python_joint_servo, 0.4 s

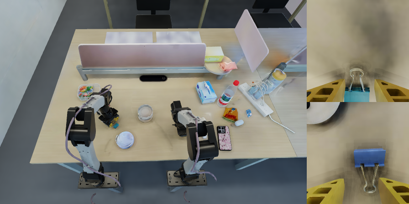R joints 7 95 50 -45 20 94, 266 -251 23, 4 -33 -94, -100 -6 -2, 36. L joints -3 114 75 -57 8 -53, 328 190 20, -11 -13 -99, 78 -63 0, 32. Camera -116 -40 979, 52 -2 -85, -2 -100 1
right.servo_j([0.125, 1.665, 0.873, -0.781, 0.346, 1.644])
right.gripper.move(0.036)
left.servo_j([-0.051, 1.986, 1.301, -0.994, 0.146, -0.930])
left.gripper.move(0.032)

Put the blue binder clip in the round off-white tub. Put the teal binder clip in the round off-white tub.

right.servo_j([0.127, 1.690, 0.850, -0.776, 0.347, 1.637])
left.servo_j([-0.051, 1.985, 1.273, -0.984, 0.146, -0.922])
left.gripper.move(0.033)
